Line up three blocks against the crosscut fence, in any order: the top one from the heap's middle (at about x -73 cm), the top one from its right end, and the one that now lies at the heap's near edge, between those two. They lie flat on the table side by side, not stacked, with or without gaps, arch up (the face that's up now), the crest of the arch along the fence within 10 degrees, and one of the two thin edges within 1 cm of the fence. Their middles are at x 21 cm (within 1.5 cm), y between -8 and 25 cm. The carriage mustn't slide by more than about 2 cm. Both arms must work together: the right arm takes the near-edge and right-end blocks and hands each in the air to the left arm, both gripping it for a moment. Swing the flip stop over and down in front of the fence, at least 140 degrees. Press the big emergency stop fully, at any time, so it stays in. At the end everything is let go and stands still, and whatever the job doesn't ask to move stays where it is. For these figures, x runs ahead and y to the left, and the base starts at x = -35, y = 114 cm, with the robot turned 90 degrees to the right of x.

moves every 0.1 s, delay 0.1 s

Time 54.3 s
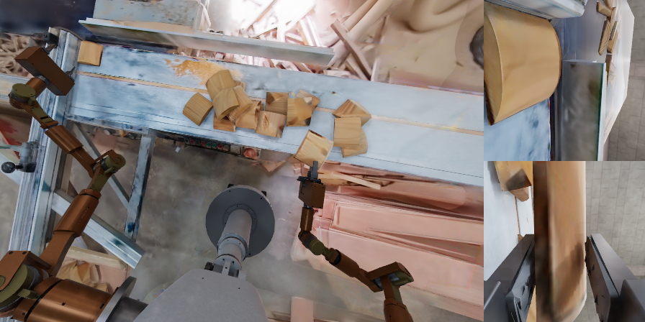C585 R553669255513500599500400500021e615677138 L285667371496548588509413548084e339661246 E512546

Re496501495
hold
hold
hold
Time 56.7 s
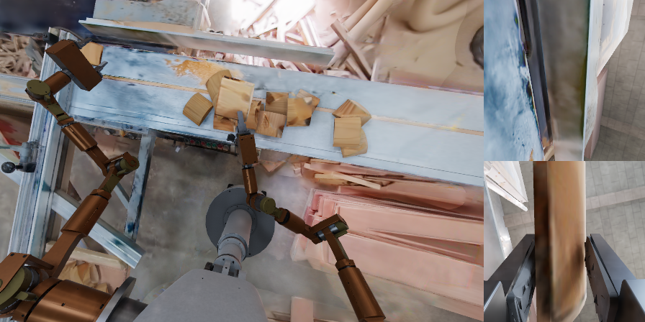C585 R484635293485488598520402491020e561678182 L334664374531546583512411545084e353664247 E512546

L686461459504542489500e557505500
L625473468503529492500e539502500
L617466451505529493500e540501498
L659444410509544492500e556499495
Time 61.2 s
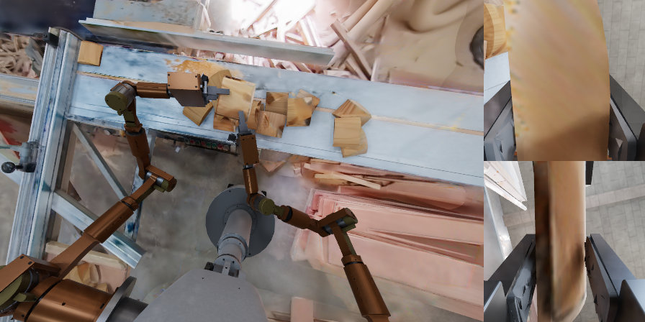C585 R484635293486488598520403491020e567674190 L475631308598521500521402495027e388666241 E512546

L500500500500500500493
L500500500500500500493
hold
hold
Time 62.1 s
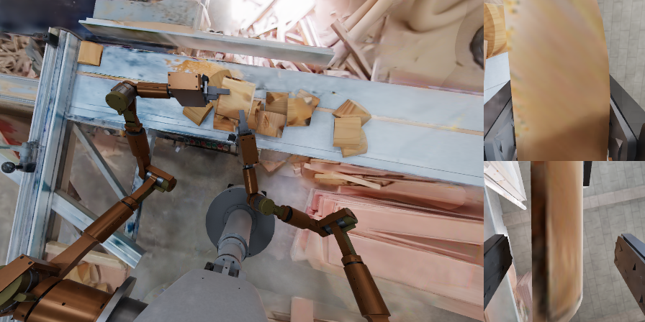C585 R484635293486488598519402490050e567674190 L475632308598521500521402496027e388667241 E512546

hold
hold
R501496496500500500534 L498496500
R501491492500500500534 L497490500
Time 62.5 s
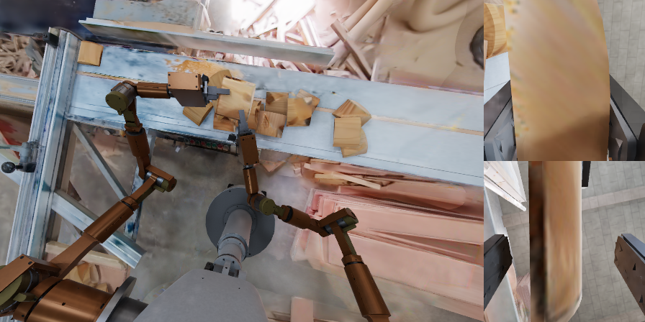C585 R484634293485487598519402490060e567674191 L475632308598521500521402496027e388666242 E512546

R501490491500500500514e504497506 L496489500
R501490491e505496508 L496489500e486496509
R501489491 L496489500e484496510
R501489491 L496489501
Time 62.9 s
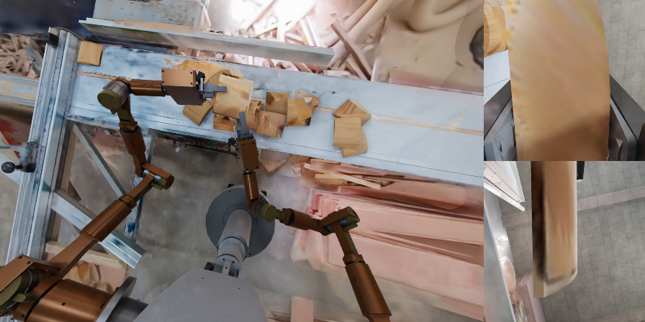C585 R484630289485487598520402490084e568674192 L473627308598521500521402496027e385665244 E512546

R501490491 L496489501
R501493493 L497491500
R501497497 L499496500
Re503497505 Le495500502
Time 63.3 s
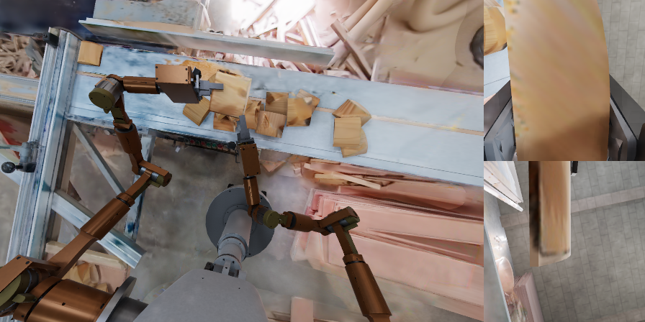C585 R485626286485487598519402490084e568673192 L472623308598521500521402496027e383664247 E512546

Re503497505 Le494500501
hold
hold
L494501508500498500490e498501500
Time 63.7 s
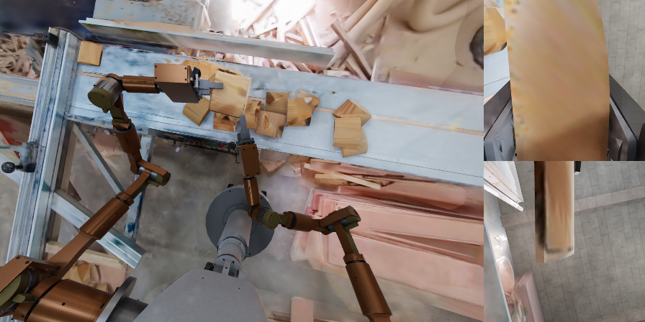C585 R485626286485487598519402490084e568673193 L472622308598521500521402495027e382663247 E512546

L476505530500491500490e493502499
L450510557500481501490e487504499
L422516578499473502490e481505498
L393523589499467503490e477505498
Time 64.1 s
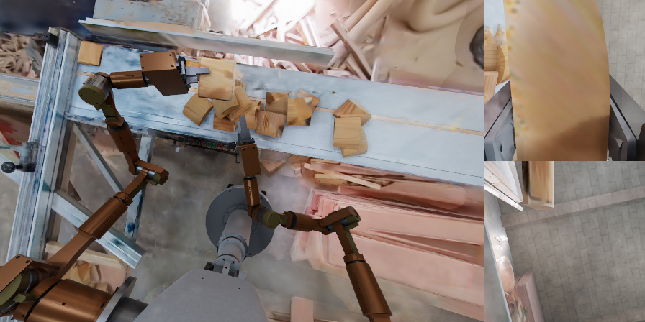C585 R485626286485487598519402490084e569673193 L457625325596522520522402500027e378664247 E512546

L365529588498463504490e473505497
L341534578497460505490e471505496
L405520540498477503490e484503497
L397523527497476504490e484503496
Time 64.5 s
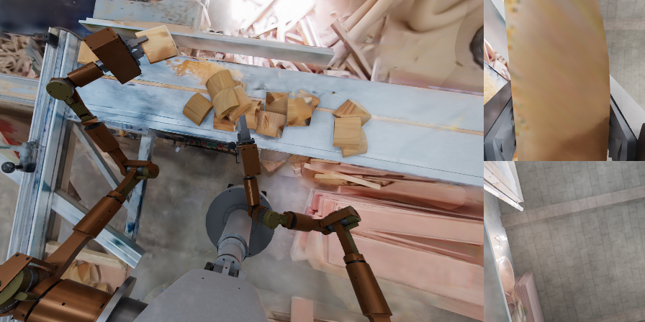C585 R485626286485487598519402490084e569673193 L400638358571528564523404516027e368666246 E512546

L341537528495464505490e477504494
L393524514497477504490e483502497
L397524499496479504490e484501497
L356535489494469505490e480502495
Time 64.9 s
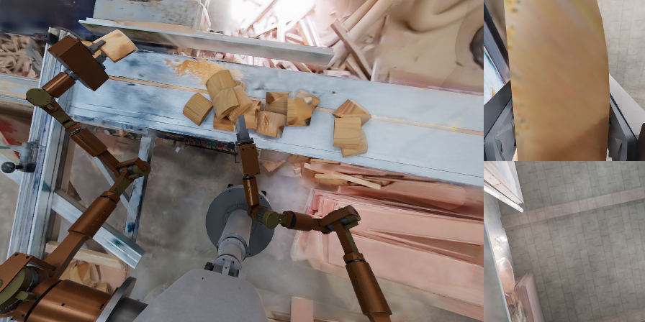C585 R484626286485487598519402490084e568673194 L350649365541536584520407530027e360667244 E512546

L350537476493468506490e479502495
L380532468493475504490e482501496
L413523470494481503490e486500497
L451513481497489502490e493500498
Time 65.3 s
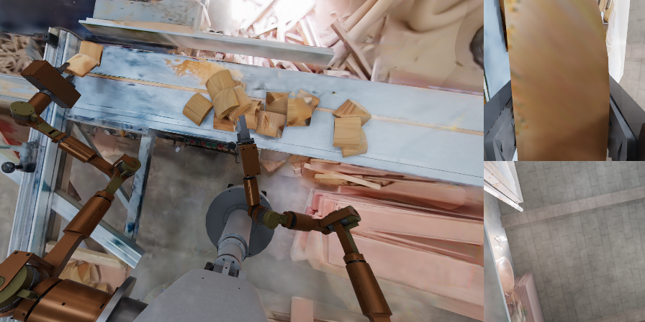C585 R485626286485487598519402490084e569673193 L295664355501547588511412546027e354668242 E512546

L484504493499497501490e498500499
L498500499
hold
hold
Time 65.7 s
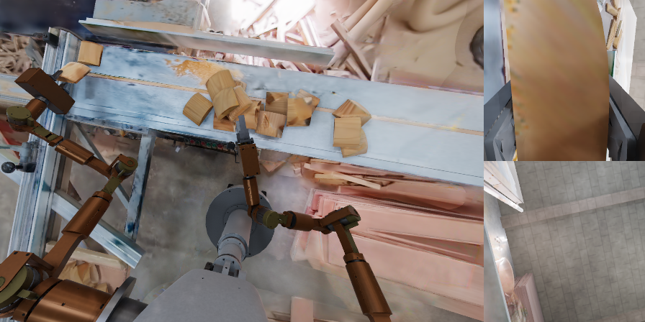C585 R484626286485487598519402490084e568673194 L287667351495548587508413549027e351668241 E512546

hold
L497504502
L495510504
L495512504e483506484
L495513504501500499490e479508480
L494515503
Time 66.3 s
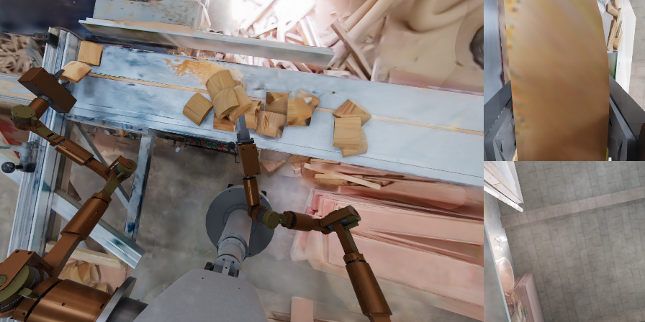C585 R485626286485487598519402490084e568673193 L286670353496548588509413548027e348669239 E512546

L494513503
L494511503e485503488
L493512502e482503485
L495508500
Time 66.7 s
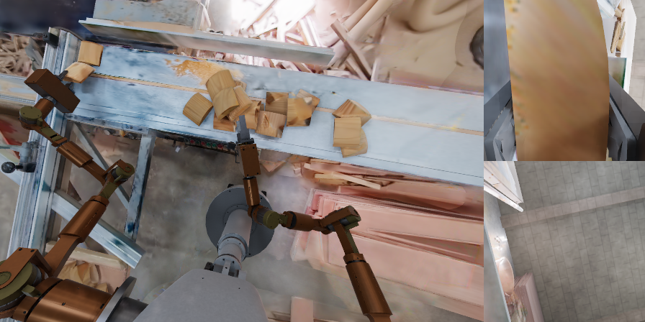C585 R485626286485487598519402490084e569673193 L283675355496547588508412547027e343670235 E512546

L497505499
L498506500
L499507500e489502489
L500506500e488503487
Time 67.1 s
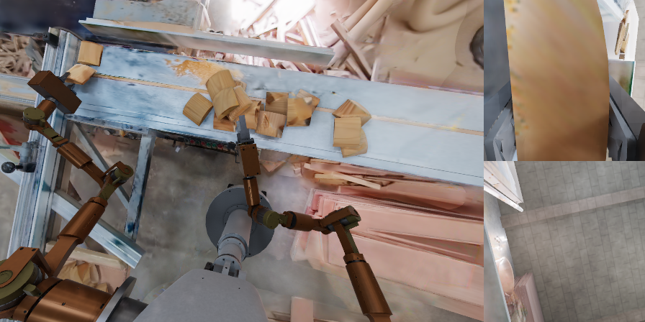C585 R485626286485487598519402490084e569673193 L282678355496547588508412547027e341670232 E512546

L499505498499500501514
L499501499500500500508
hold
hold
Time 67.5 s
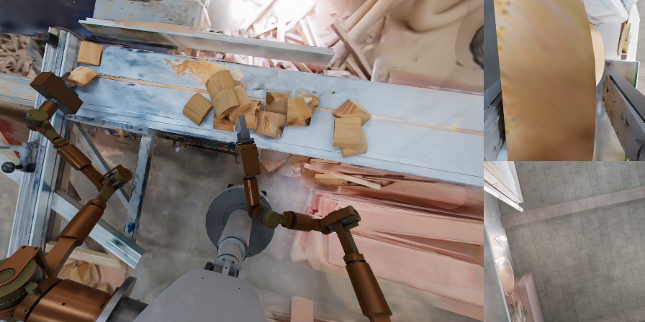C585 R485626286485487598519402490084e569673193 L282679355496547588509412547036e338671230 E512546

hold
hold
hold
L500501500500500500523
L500500500500500500523
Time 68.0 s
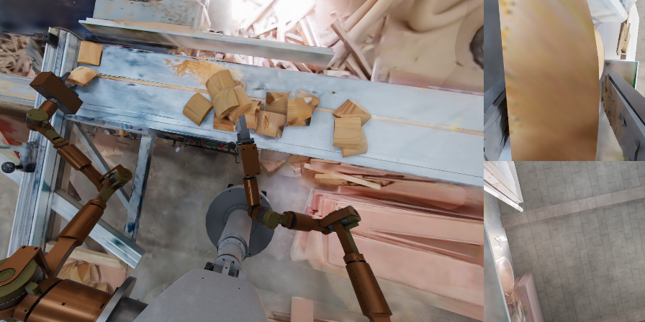C585 R485626286485487598519402490084e569673193 L282679355496547588508412547044e338671230 E512546

L500500500499500500505
hold
hold
hold
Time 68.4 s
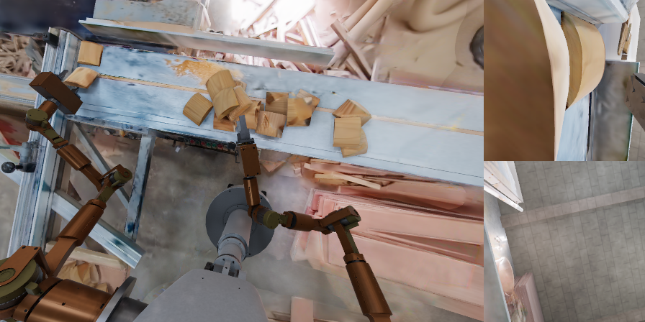C585 R485626286485487598519402490084e569673193 L282679354496547588509412548059e338671230 E512546

L500500500500500500523
L500500500500500500523
L500501500500500500505
hold
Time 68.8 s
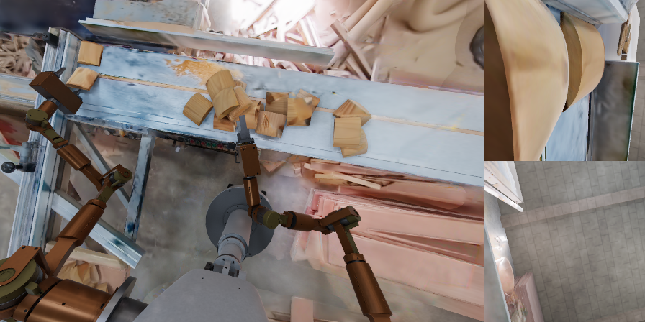C585 R485626286485487598519402490084e569673193 L282679354496547588509412548082e338671229 E512546

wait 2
L500500494
L499500488
L498501486
L499501486
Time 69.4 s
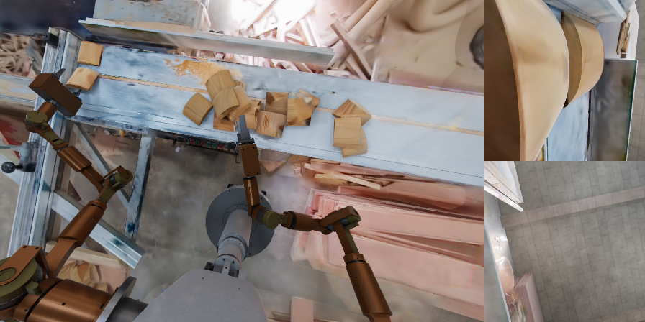C585 R485626286485487598519402490084e569673193 L282678352496547588509412547082e338672227 E512546

L499501486e492505482
L499501486e491505480
L499501491
L499497493
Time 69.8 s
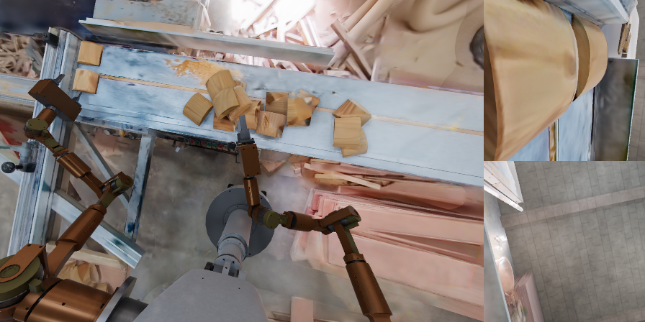C585 R485626286485487598519402490084e569673193 L281678346495547588509412547082e336674221 E512546

L499493490
L499493489
L499495492
L500493495e493500493
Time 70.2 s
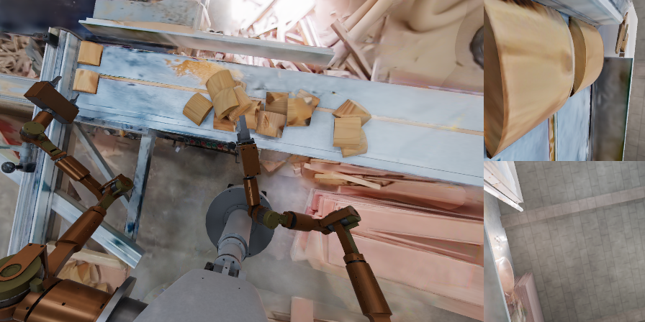C585 R485626286485487598519402490084e569673193 L281676343495547588509412547082e335674219 E512546

L500489496e491499494
L499487497
L499487497
L500487496
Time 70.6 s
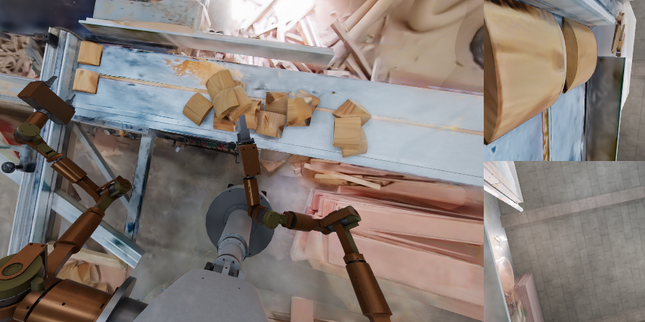C585 R485626286485487598519402490084e569673193 L281671341496547588508412547082e332674218 E512546

L500487496
L499489497
L499495499
hold
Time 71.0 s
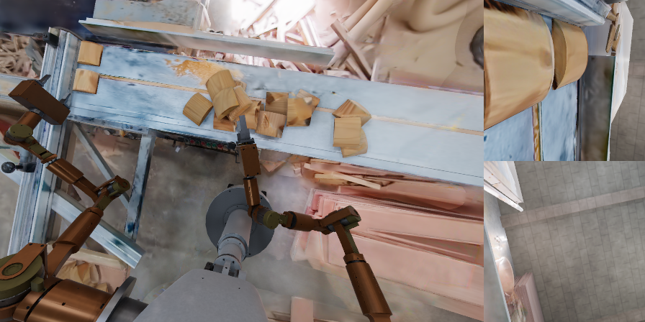C585 R485626286485487598519402490084e569673193 L281666339496547588508412547082e331673218 E512546

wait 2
R500500501e500500500
R501499503501499500500e503500501
R502498507502498499500e507499502
R504497510504498498500e510499503
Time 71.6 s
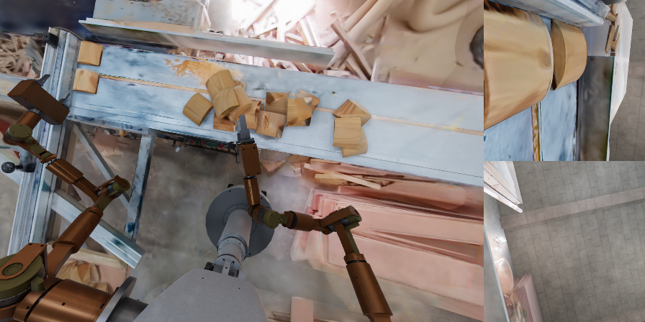C585 R485625287484486598519402489084e570673193 L281666339496547588508412547082e331673218 E512546

R506497512505498498500e514498504
R507497515506497497500e517497504
R508496517507495496500e520497504
R510496518507494496500e523496504
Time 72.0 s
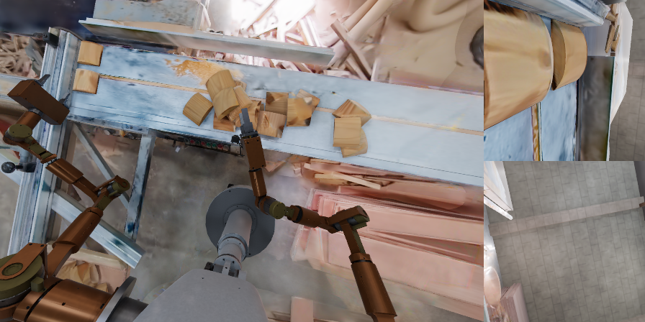C585 R487624292478479595516403483084e576672195 L281666339496547588508412547082e331673218 E512546

R512497518507494495500e525495505
R513499519507494494500e528494505
R515500519507493493500e529493504
R517501518507491492500e532492503
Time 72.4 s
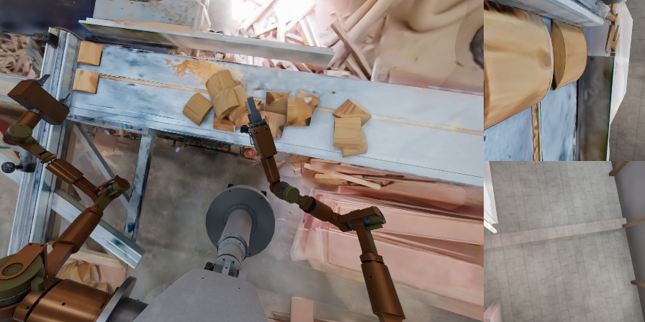C585 R492623300467471590511404473084e587670197 L281666339496547588508412547082e331673218 E512546

R519504517507491492500e534490503
R521507516506491491500e534488502
R523509515504490489500e535487501
R527512513503489489500e536486500
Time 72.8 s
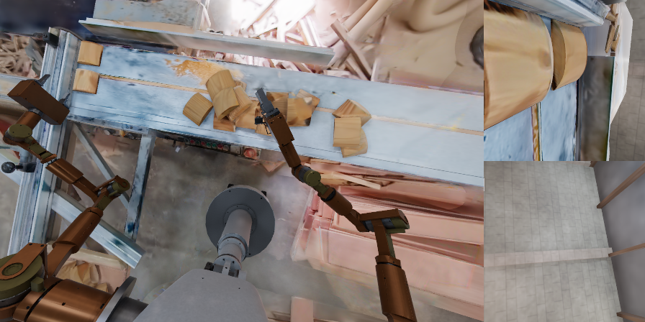C585 R500625307450468581503406465084e602665198 L281666339496547588508412547082e331673218 E512546

R531514511502489489500e537484498
R534517508501489488500e537483497
R537518505500488488500e536482496
R543521504498490487500e536480495
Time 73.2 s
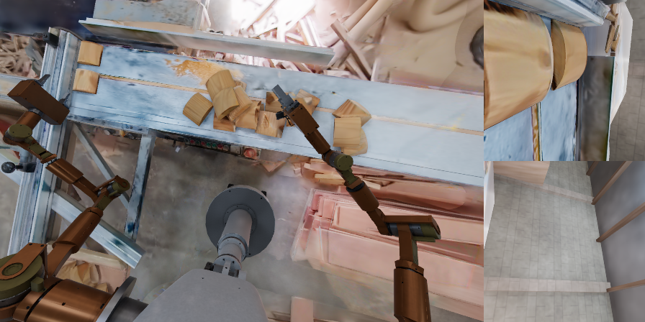C585 R513632311432476570494407463084e618658197 L281666339496547588508412547082e331673218 E512546

R546521500496490487500e535480493
R550522498495490486500e534479492
R553522495494491487500e533478491
R556520491493492488500e532478490
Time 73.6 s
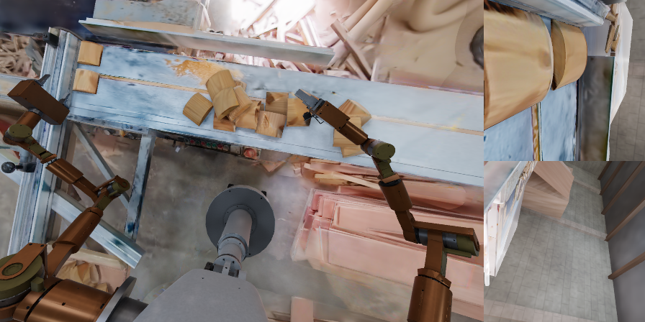C585 R533641310419495558481408466084e633650194 L281666339496547588508412547082e331673218 E512546

R559519487492492488500e530477488
R560517484491493488500e528477488
R560515481490494488500e526477487
R561512479490495489500e524478487
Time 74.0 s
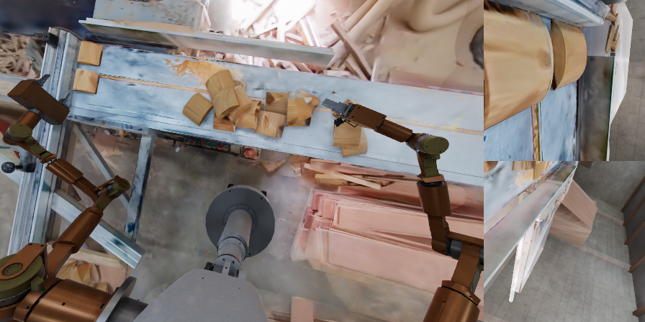C585 R558649304413517547468408475084e645640189 L281666339496547588508412547082e331673218 E512546

R559509477490495490500e522479487
R557508475490496491500e520479487
R553505475490497492500e518480487
R550503475490497492500e516482488
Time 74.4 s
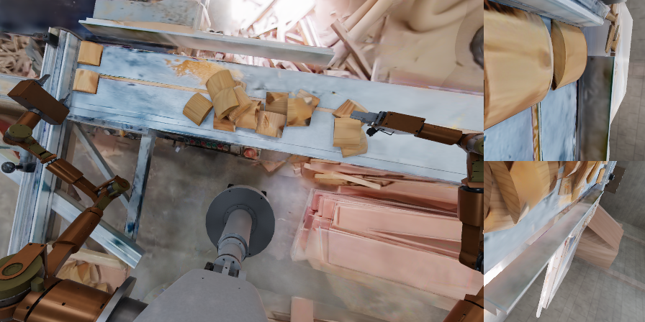C585 R582654294414536537457411486084e655631184 L281666339496547588508412547082e331673218 E512546

R546500475491498493500e514483489
R541499476492499494500e512485488
R535499479493499495500e510487490
R529498482494499496500e508489492
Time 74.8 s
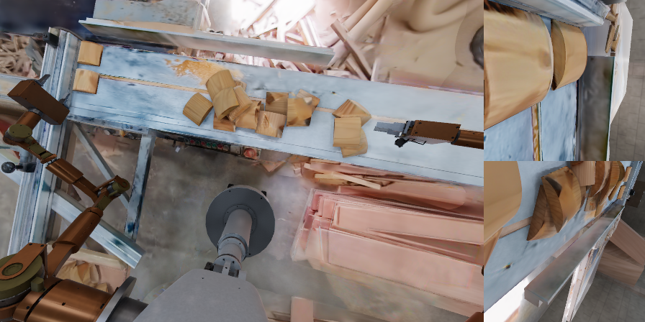C585 R601654283418549528448415496084e660624179 L281666339496547588508412547082e331673218 E512546

R523497485495499497500e506492494
R516498489497500498500e504494495
R509499494e503497497
R504500498e501499500
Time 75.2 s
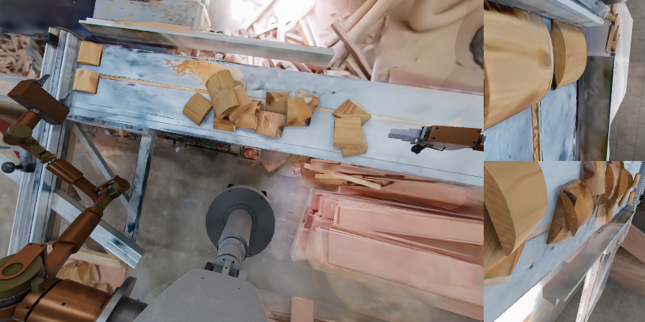C585 R610653278419554525445417501084e663621176 L281666339496547588508412547082e331673218 E512546

hold
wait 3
R500505501501499504500
R500511501502499509500
R500512501502500509500
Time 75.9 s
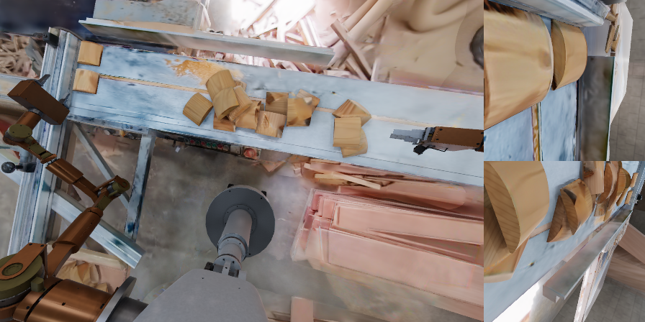C585 R612654278418551525448415500084e663622176 L281666339496547588508412547082e331673218 E512546

R499513501502500509494
R499513501502499510494
R499512501502499509500
R499512501502500509495
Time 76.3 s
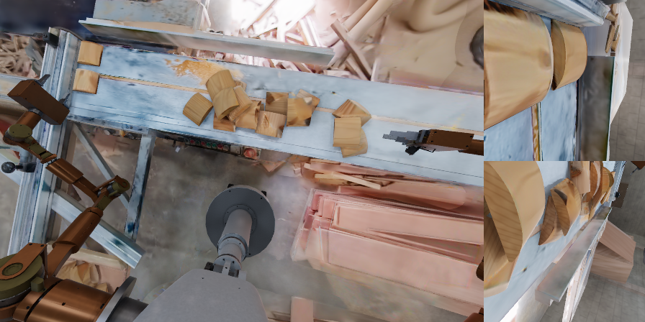C585 R612659278411538526460408496080e659628177 L281666339496547588508412547082e331673218 E512546

R499513501502500510495
R499512501502500509500
R497511501501500505492
R496511501500500501493
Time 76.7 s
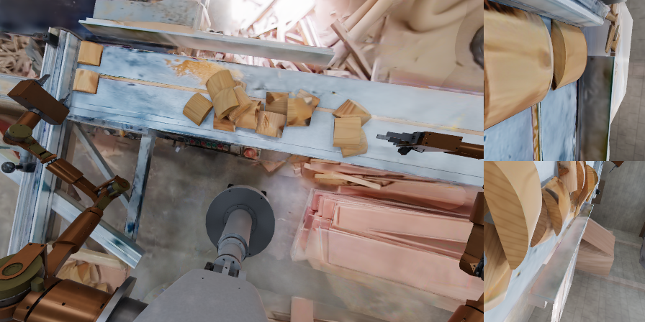C585 R611664279407525527472404493074e655634179 L281666339496547588508412547082e331673218 E512546

R497511501
R497510502
R497508501
R498507501
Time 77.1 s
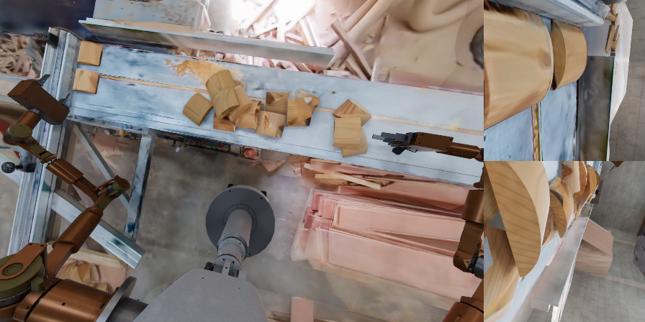C585 R610668279407524527473404493070e653636181 L281666339496547588508412547082e331673218 E512546

R498507501
R498506501
R498505501
R497504500
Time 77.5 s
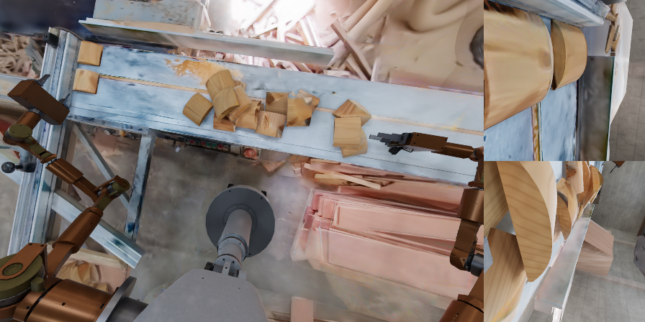C585 R609671279407525527473404493070e652637181 L281666339496547588508412547082e331673218 E512546

R496503500
R497502501
R497502501
R497502500
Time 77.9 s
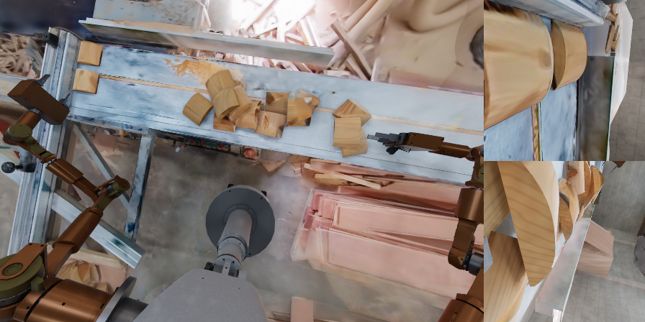C585 R608672280407524527473404493070e652637181 L281666339496547588508412547082e331673218 E512546

R497502500
R497502500
R498501500
R498501500
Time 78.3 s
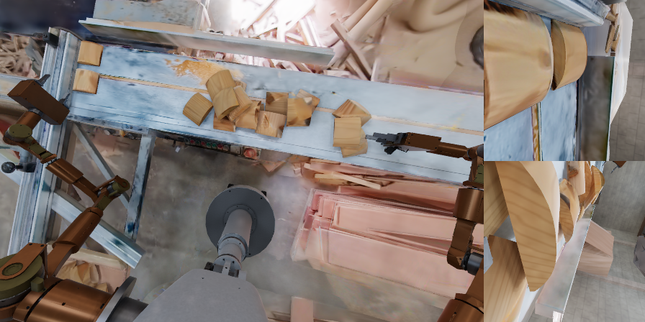C585 R606672280407524527473404493070e651638181 L281666339496547588508412547082e331673218 E512546

R498502500
R498502501
R498501501
R498501500
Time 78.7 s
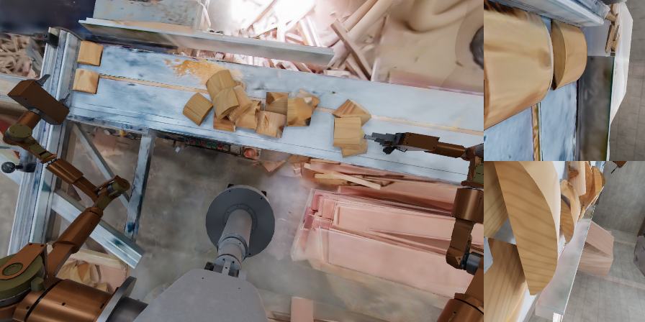C585 R606673280407524527473404493070e651638181 L281666339496547588508412547082e331673218 E512546

R498502500
R497501500
R498501500
R498502500
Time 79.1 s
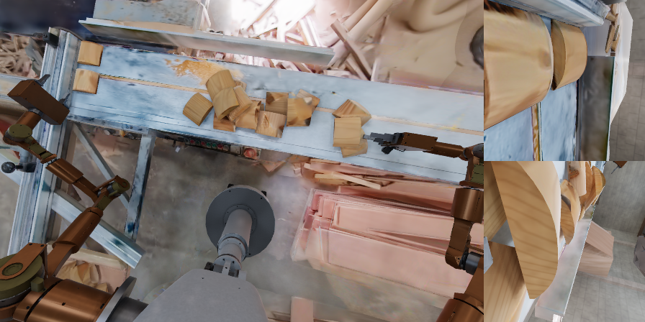C585 R605673280407524527473404493070e651639181 L281666339496547588508412547082e331673218 E512546

hold
hold
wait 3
R498500501500499500500
R496501502500498501500
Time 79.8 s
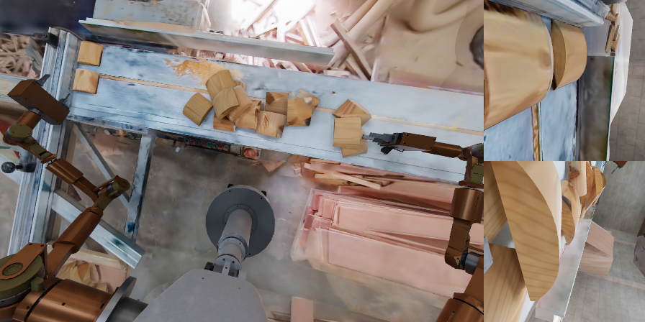C585 R604674280407525526473404493070e650639181 L281666339496547588508412547082e331673218 E512546

R492502503
R488503504
R492502502
R492502502
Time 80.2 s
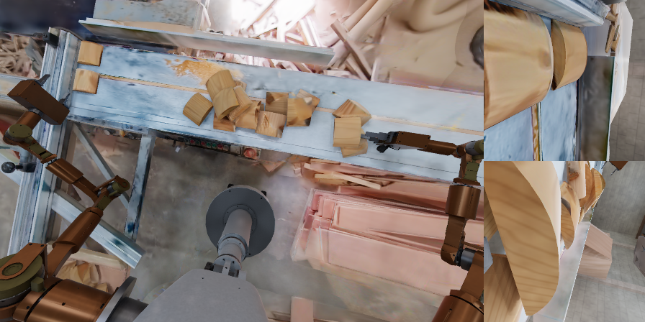C585 R600675281406524525474404492070e649640183 L281666339496547588508412547082e331673218 E512546

R488503504
R487504504
R490503502
R492502502
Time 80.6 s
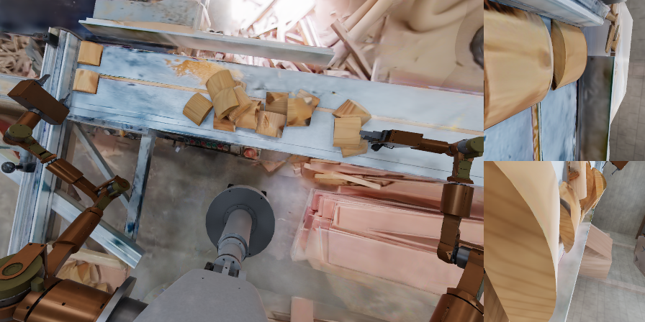C585 R596676283406524525474404492070e648641184 L281666339496547588508412547082e331673218 E512546

R496503501500501497493
R499505500499501495493
R501506500498500495487
R501505501499501495487
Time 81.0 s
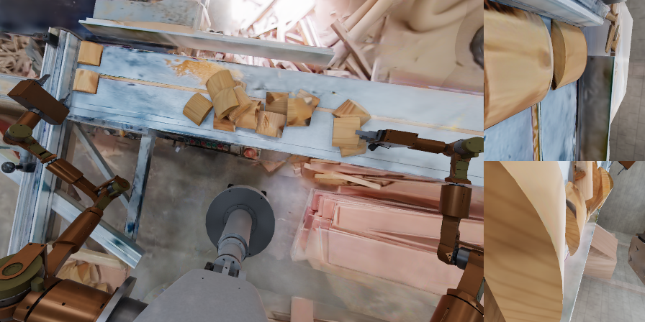C585 R594677283407528526470405494061e648641183 L281666339496547588508412547082e331673218 E512546

R501504501499501495487
R501504500499500495487
R501503500499500497487
R501501500500500499487
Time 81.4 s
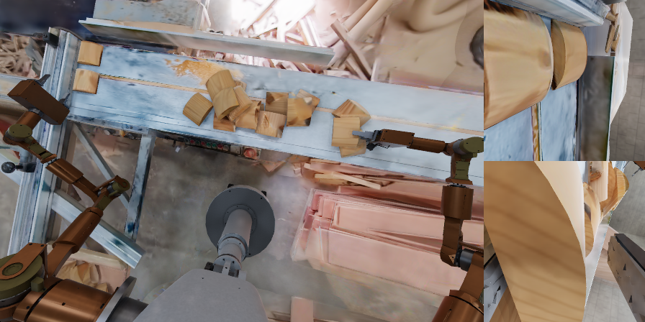C585 R594680283410535526463407495041e649640182 L281666339496547588508412547082e331673218 E512546

R500500500500500500487
R500500500500500500487
R500500500500500500487
R500500500499500500487
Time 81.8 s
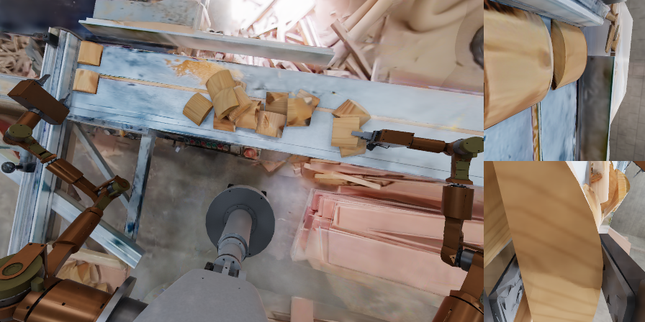C585 R594680283410535525463407495028e649640182 L281666339496547588508412547082e331673218 E512546

R500500500500500500493
R500500500500500500493
R500500500500500500493
hold
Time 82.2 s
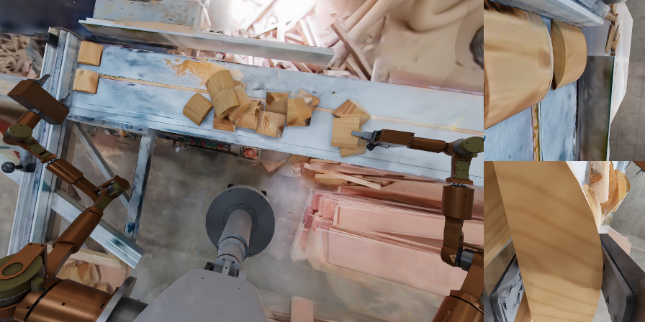C585 R594679283410535525462407495028e649640182 L281666339496547588508412547082e331673218 E512546

R500494500
R500488500
R501487500
R501486500
